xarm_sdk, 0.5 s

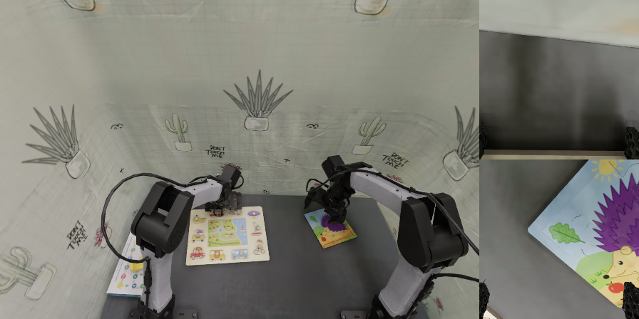R 329 -197 71, 2 22 -97, -50 -84 -20, 94. L 395 153 14, 35 2 -94, 7 -100 0, 94. Camera -106 79 825, 68 1 -73, 1 -100 -1
right.set_servo_cartesian([328.9, -196.8, 71.3, -168.2, 5.4, -29.6])
right.set_gripper_position(850)
left.set_servo_cartesian([395.0, 152.9, 14.4, 179.8, -20.3, 3.8])
left.set_gripper_position(849)

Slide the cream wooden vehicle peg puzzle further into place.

right.set_servo_cartesian([376.7, -211.9, 69.7, -169.2, -10.7, -6.2])
left.set_servo_cartesian([315.6, 145.0, 27.4, 180.0, -17.4, -1.1])
left.set_gripper_position(850)
